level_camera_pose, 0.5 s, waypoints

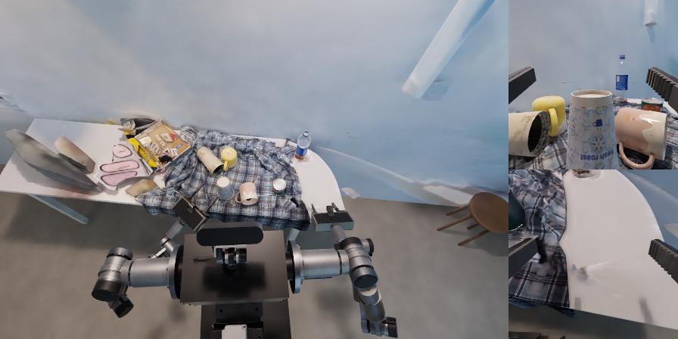R 325 1206 456, -6 63 78, 100 1 7, 92. L -209 1173 510, 66 -29 70, 73 1 -68, 92. Camera 1336, 0 88 47, 100 0 0
R581802364494563578600501507092 L448793378566471570573501432092

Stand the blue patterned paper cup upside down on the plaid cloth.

done
